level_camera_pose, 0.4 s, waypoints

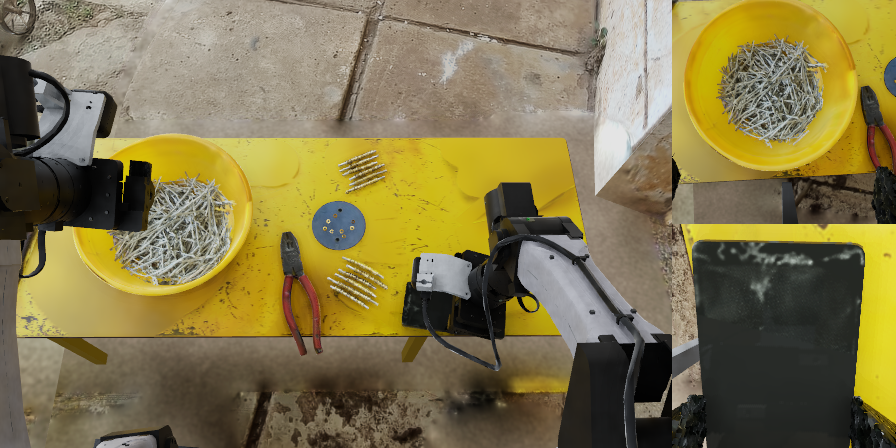R 181 825 246, -25 97 -1, 17 5 98, 69. L -245 548 292, 6 88 47, 99 -1 -10, 94. Camera 854, 0 91 42, 100 0 0
R545706312475597499517505598069 L439637323506588547599499490094

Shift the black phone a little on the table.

R545708313473596503514501599028
